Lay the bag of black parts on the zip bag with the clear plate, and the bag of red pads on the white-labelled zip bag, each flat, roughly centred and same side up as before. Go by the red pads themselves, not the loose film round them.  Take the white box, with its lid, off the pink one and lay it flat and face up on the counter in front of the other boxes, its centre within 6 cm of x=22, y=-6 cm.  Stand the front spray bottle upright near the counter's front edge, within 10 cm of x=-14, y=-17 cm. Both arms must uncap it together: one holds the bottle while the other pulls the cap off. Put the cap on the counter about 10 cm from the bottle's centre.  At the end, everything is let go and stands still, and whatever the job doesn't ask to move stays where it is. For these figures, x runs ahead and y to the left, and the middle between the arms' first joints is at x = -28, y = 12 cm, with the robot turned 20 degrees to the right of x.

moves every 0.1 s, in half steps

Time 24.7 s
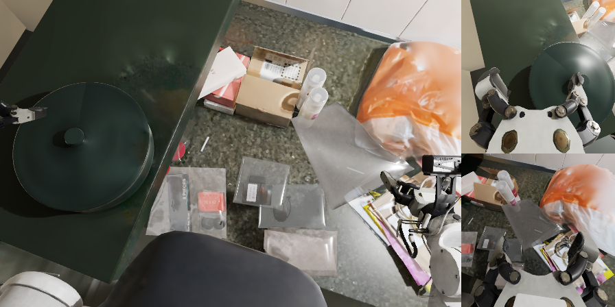C573 R601678291502557582600501497121e598682171 L403645323551558564579497439120e361658223

R489504506503496496460
R478508510504494491460
R453520518506488486460
R434526524508482482473
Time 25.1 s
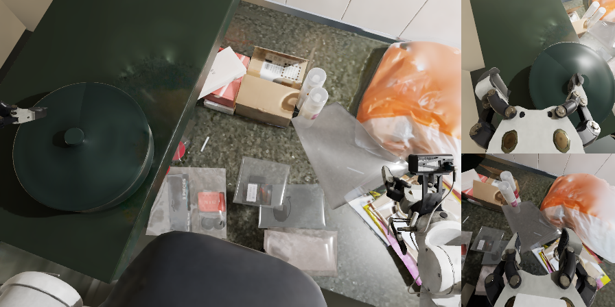C573 R596680294502553585600492502073e598682171 L403645323551558564579497439120e361658223

R446522518505486488485
R448522517506486486494
R441522525510484481500
R441524521506484486500
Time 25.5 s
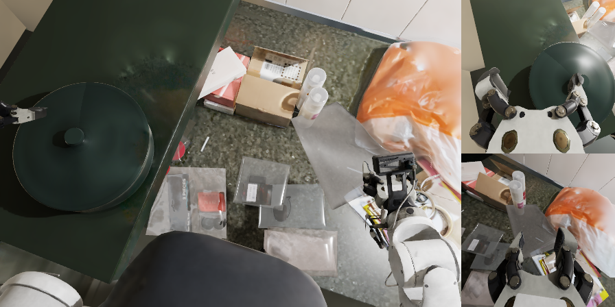C573 R585684299500548588597480511063e597683171 L403645323551558564579497439120e361658223

R442524520506484486500
R438520524509482479500
R441520521507484483500
R441520521508484485500
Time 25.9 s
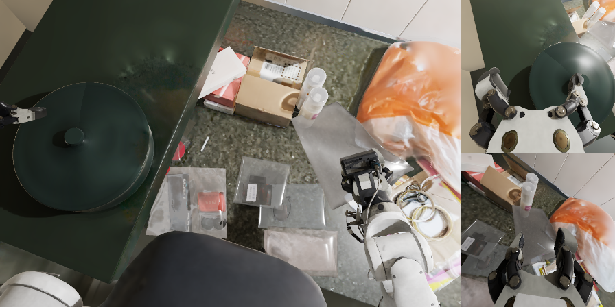C573 R576688302497544590593468519063e597683173 L403645323551558564579497439120e361658223

R436520525510484481500
R443522521508486485500
R442522522508484485500
R439522526510482481500
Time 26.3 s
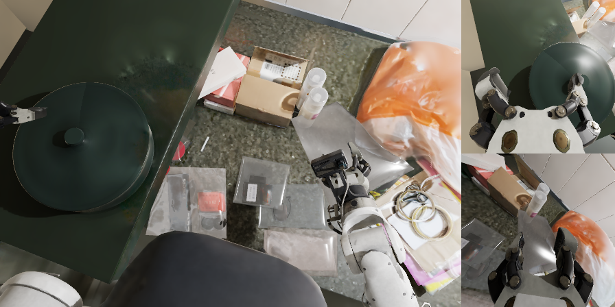C573 R564691308492537592584453526063e595686178 L403645323551558564579497439120e361658223

R445522520506486486500
R446522522508486485500
R437522527510484481500
R443522521506486486500
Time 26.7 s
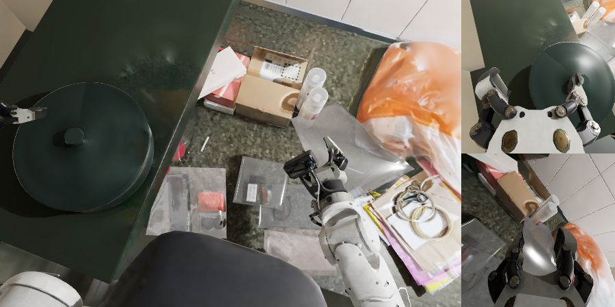C573 R553695312487533594574441531063e593689183 L403645323551558564579497439120e361658223

R443520521508484485500
R440520528509482479500
R446522522507486483500
R446520522508486485500
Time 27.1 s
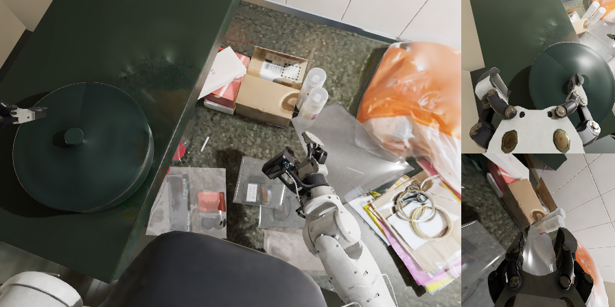C573 R543699317482529594562430534063e590692188 L403645323551558564579497439120e361658223

R438522524510484481500
R445522520508486485500
R443520521508484485500
R439522526509482479500
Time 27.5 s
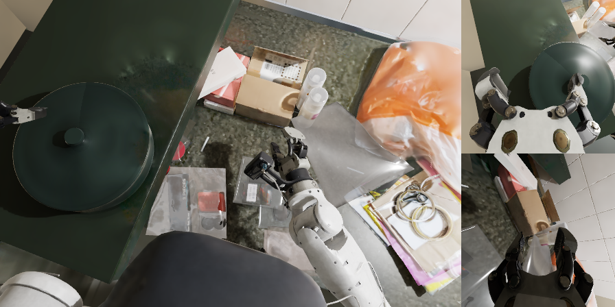C573 R534702321476526594551421535063e588694193 L403645323551558564579497439120e361658223

R446520522507486483500
R446520522507486483500
R437522527510484481500
R445520520508486485500
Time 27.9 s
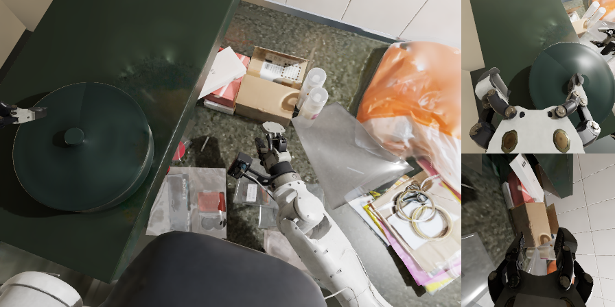C573 R521707326469524592535413534063e583695202 L403645323551558564579497439120e361658223

R445520520507486483500
R439522526509482479500
R443520521507484483500
R446520522508486482500
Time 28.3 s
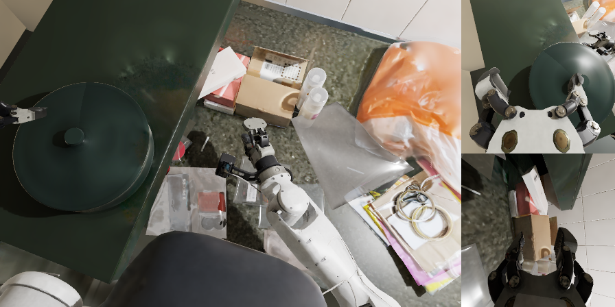C573 R511711331463523590519407532063e580695209 L403645323551558564579497439120e361658223

R439520526510484481500
R446520522508486485500
R451518527510490485500
R445522532512490484500
